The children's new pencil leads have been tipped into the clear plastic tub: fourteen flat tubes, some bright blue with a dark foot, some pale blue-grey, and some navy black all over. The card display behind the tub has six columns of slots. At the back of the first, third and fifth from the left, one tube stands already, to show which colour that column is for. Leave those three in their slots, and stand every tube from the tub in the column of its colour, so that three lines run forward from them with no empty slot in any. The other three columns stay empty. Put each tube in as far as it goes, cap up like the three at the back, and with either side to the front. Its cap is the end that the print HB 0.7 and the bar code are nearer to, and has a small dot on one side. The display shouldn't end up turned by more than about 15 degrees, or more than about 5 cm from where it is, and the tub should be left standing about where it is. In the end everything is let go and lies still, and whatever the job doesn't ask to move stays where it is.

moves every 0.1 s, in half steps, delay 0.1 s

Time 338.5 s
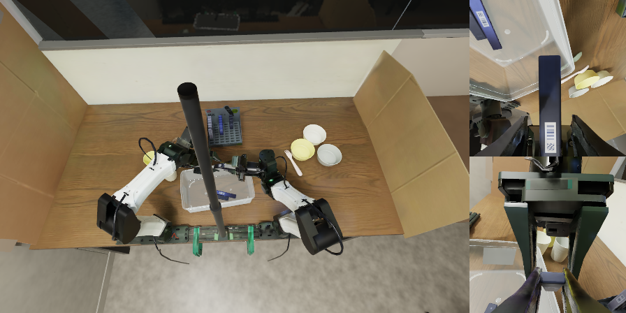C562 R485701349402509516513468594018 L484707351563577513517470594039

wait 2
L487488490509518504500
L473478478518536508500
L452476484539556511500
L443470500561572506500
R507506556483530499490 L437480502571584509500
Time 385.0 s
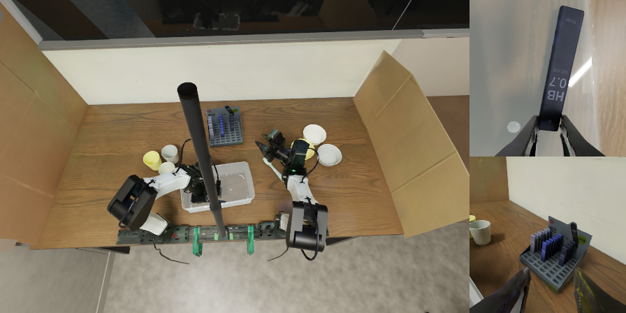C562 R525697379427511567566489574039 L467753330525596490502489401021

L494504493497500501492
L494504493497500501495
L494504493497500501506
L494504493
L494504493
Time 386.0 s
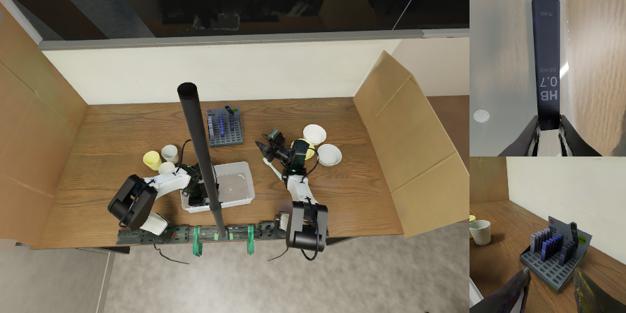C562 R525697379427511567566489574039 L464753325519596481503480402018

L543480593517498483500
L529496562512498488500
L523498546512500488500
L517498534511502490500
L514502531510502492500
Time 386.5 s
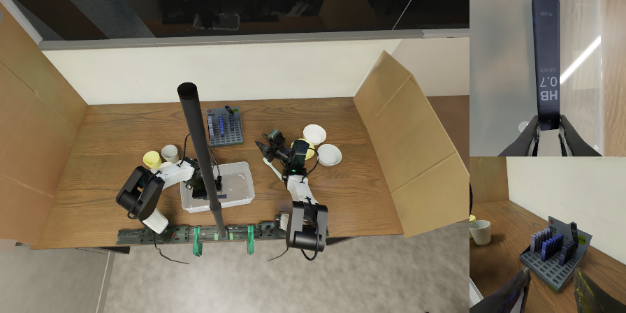C562 R525697379427511567566489574039 L467753332522596482504480402018

L514502531511502494500
L513502528511502494500
L513502530511502494500
L513502530511502494500
L513502528511502494527
L513502528511502494527
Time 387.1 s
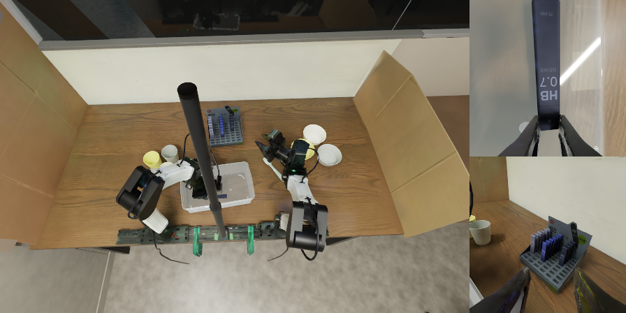C562 R525697379427511567566489574039 L467753332524595481504479402024

L511504534512502497515
L500500500500500500500
L500500500500500500500
hold
L502500505
L500500504
L500500504
L500500504
L500500504
L500500504
hold
L500500500
L500500500500500500500
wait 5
L502492501
L502484501
L501474503
L502466505
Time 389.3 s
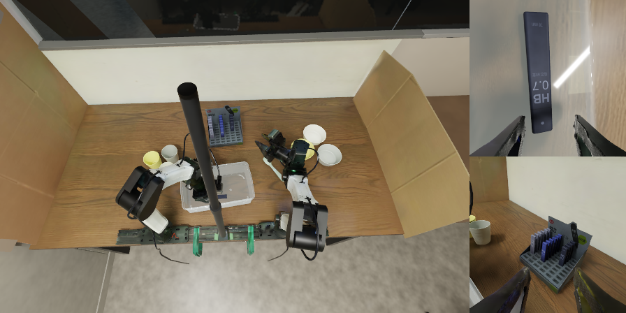C562 R525697379427511567566489574039 L468752330525594477504476403044

L513452524511490510500
L522436539519482522500
L571434561535492510500
L611440575548502491500
L580472550533504491500
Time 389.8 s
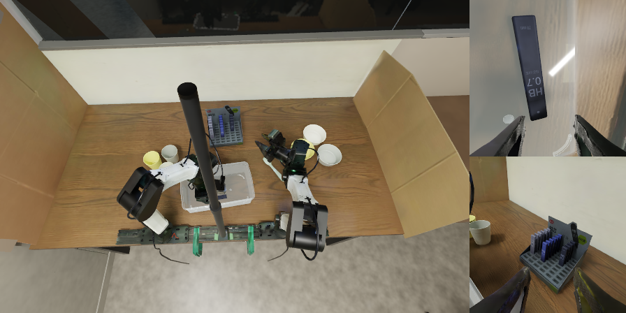C562 R525697379427511567566489574039 L471747330515597479508477403044

L537498526516500499500
L509502518508496502500
L511492518511498496500
L513486519511500494500
L514484517511500494500
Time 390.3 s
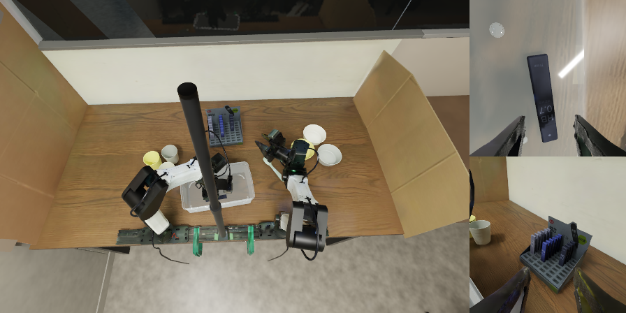C562 R525697379427511567566489574039 L476748331514598484507483402044

L513482519511500494500
L515482520511500494500
L512482517510500493500
L513482515509500495500
L512482512507500494500
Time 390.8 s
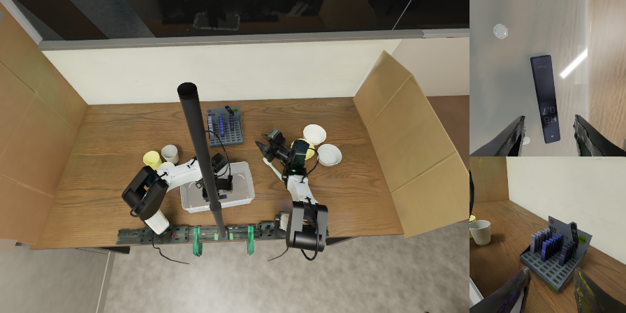C562 R525697379427511567566489574039 L477748332514598485507484401044

L510484511506500496500
L509488509
L506492507
L504498502
hold
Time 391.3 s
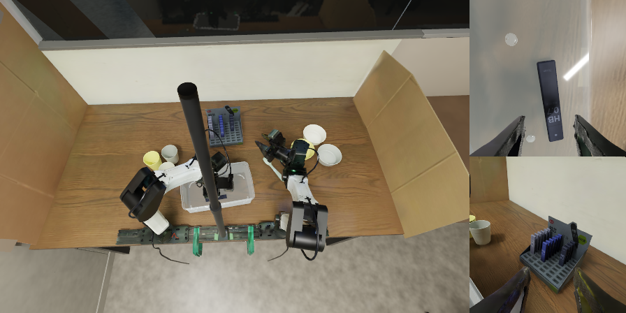C562 R525697379427511567566489574039 L478746334516598488506487401044

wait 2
L504510511508482506500
L507520523517466515500
L506524505512472517500
L501530483503486517500
L495536482499494513500
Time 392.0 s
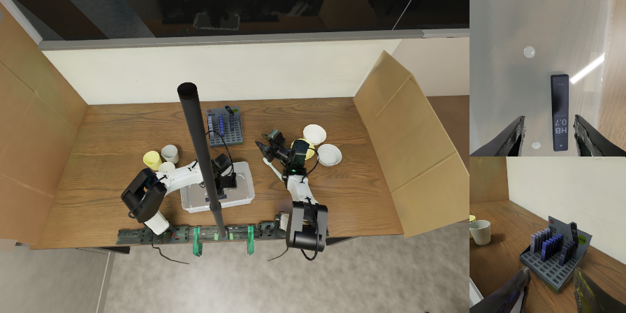C562 R525697379427511567566489574039 L482746336515599498516496401044

L489542486495496511500
L478544485492496512500
L473548478490498513500
L470546475490500513500
L469544472489500515500
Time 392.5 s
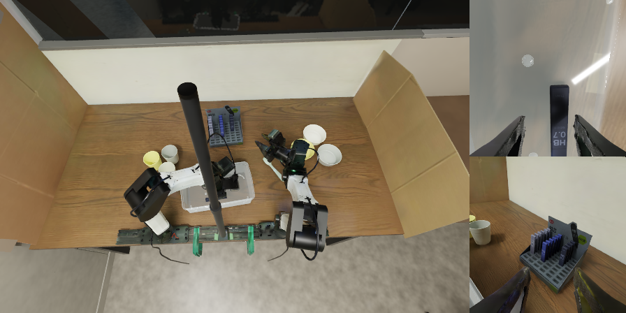C562 R525697379427511567566489574039 L483749336514599500517498402044

L470538475490500513500
L473534478490500513500
L475530482490500511500
L477530483490500511500
L477528483493500510500
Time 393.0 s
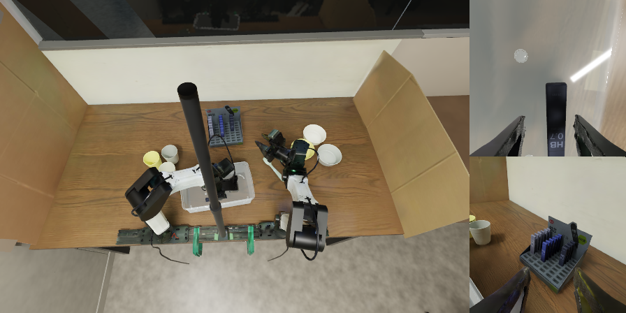C562 R525697379427511567566489574039 L482751334512599499517497402044

L477528483493500510500
L481522484494500508495
L488514492496500505495
L495506497499500502492
L497504497499500502492
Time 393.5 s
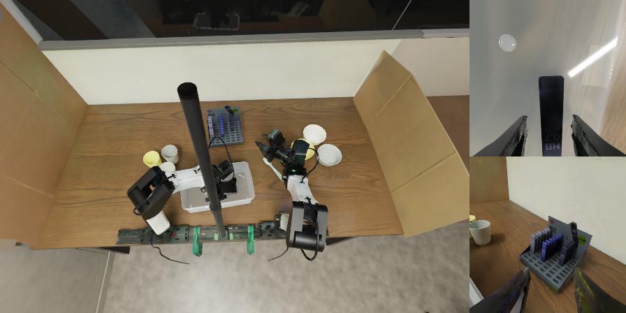C562 R525697379427511567566489574039 L480753333509600496517495402040

L495504496497500501492
L498504495497500501492
L498504495497500501492
L499504493496500500492
L499502493496500500492
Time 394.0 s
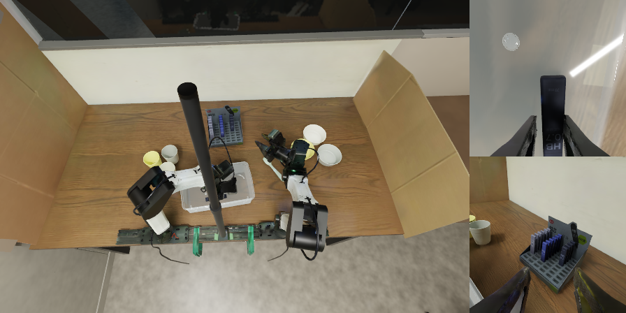C562 R525697379427511567566489574039 L479754333508600497518496402025

L499502493496500500492
L500502491496500498492
L501502494496500498492
L499502493496500500495
L499502493496500500495
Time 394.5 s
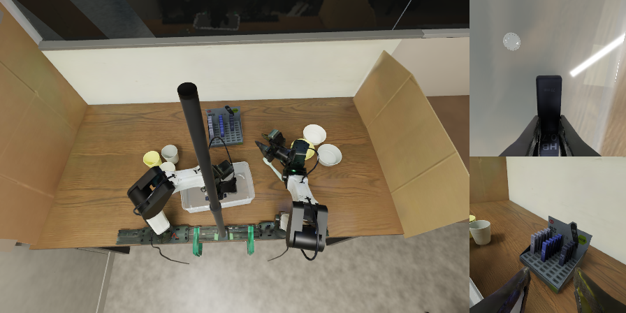C562 R525697379427511567566489574039 L479754333508600498518496402017

L501502494496500498506
L501502494
L503486497499500497500
L506472501500500496500
L489454486491500505500
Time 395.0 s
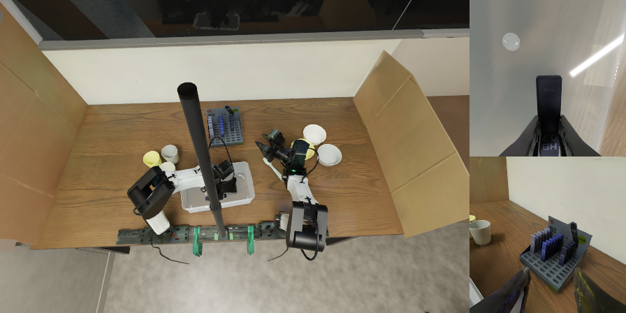C562 R525697379427511567566489574039 L479754333508600497518496402017

L473438483490502513500
L505394518500488500500
L545358554514476484500
L572352582520444465500
L571364590520418456500
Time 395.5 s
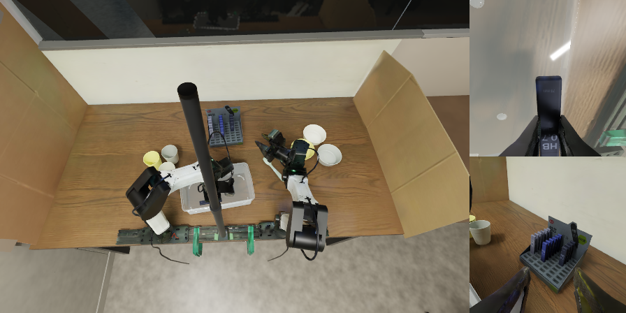C562 R525697379427511567566489574039 L476741327501598481524481405017

L550394574507400461500
L538414560496396465500
L532426555487394467500
L530430554482392467500
L525432551476394467500
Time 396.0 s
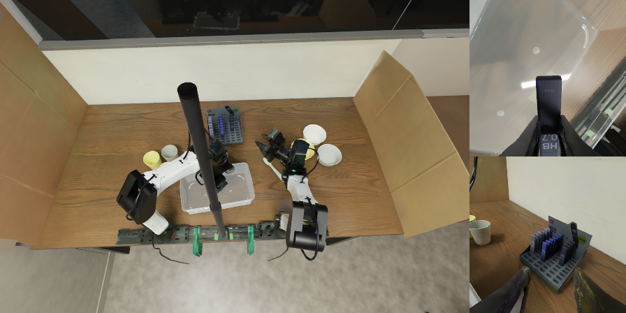C562 R525697379427511567566489574039 L484729336529594484570468436017

L521436545470396469500
L513444539463398470500
L509446537457400469500
R479504484501492498500 L507444538453402469500
R457508469502486496500 L505440537449404468500
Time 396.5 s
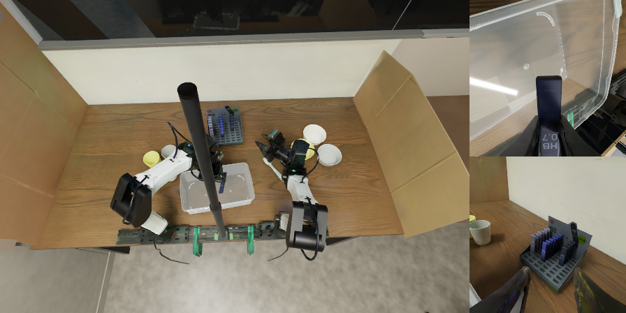C562 R525697379427511567566489574039 L488724342554583488584445499017

R428508440505474494500 L501436536444408468500
R405502421510466493500 L497434534441410466500
R401500405512462492505 L495432535436416466500
R405504401512460492505 L492430532433418464500
R416506400513462495500 L487434529435428465500
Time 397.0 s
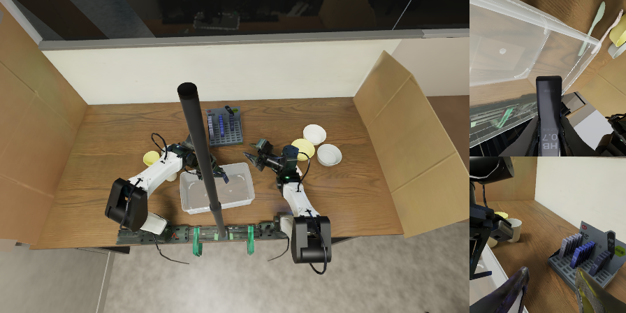C562 R509699365415512552550485585042 L488718347574567494554445564017

R425506401513462495500 L481436527438434467500
R442506416511470496500 L478446523454448476500
R457504431510476498500 L477456520468460483500
R475504460507486499500 L483462517487476490500
R487504481503492499500 L490466517498484495500
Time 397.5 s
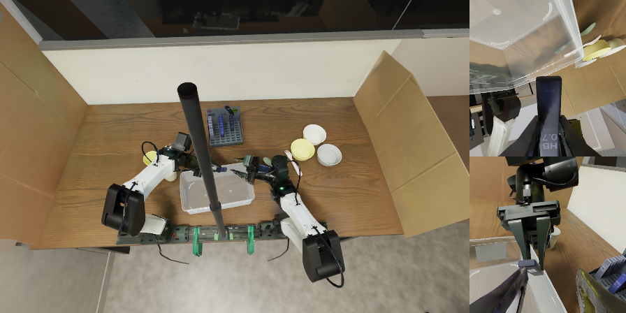C562 R497699348406510532530478593043 L485714350585553499520470593017

R493504492 L493468515508490497500
R494504493 L492470516512492499500
R494504493 L492470516513494500500
R494504493 L493470519515494500500
R496504494 L494474517513494500500
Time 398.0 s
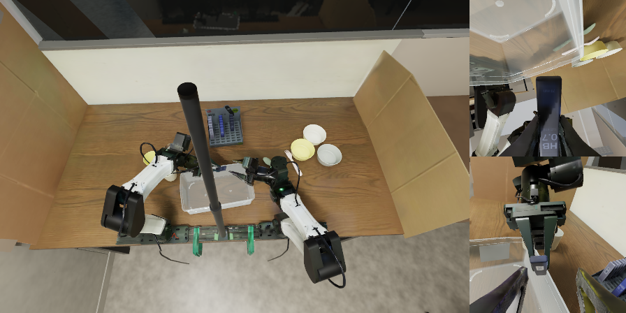C562 R496699347405510531528477593043 L484712350586551500516473595017

R497504497 L497480516511496501500
R499502497 L497490512507496503500
L499494511505498503500
L500494509
L500494504
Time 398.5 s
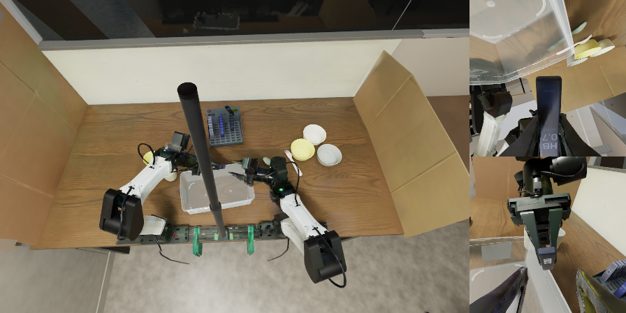C562 R495700346405511530527477593043 L484710352586551504514469594017

L501496503
hold
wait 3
R486488502514490502500
R471478504529482505500
R464494512521480503500
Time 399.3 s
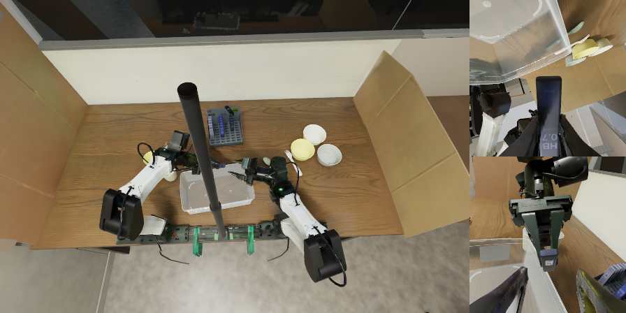C562 R494698347405508529526472592043 L484709352586551504514468594017

R464514516505484498500
R467512513499488497500
R468494512503492499500
R473480510505494503500
R478476510507496503500
